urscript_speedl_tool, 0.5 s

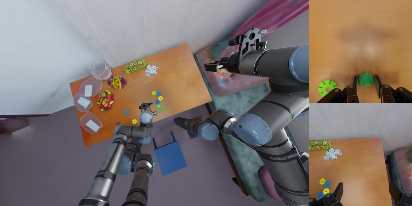R 287 459 244, -17 87 47, 95 1 32, 88. L -53 875 -26, 0 100 0, 94 0 35, 36. Camera 890, -1 100 10, 100 1 0

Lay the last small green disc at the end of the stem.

speedl(in_tool([0.000, 0.000, 0.000, 0.00, 0.00, 0.00]), a=5) # right
rq_move(0) # right
speedl(in_tool([0.000, -0.002, 0.003, 0.00, 0.00, 0.00]), a=5) # left
rq_move(151) # left
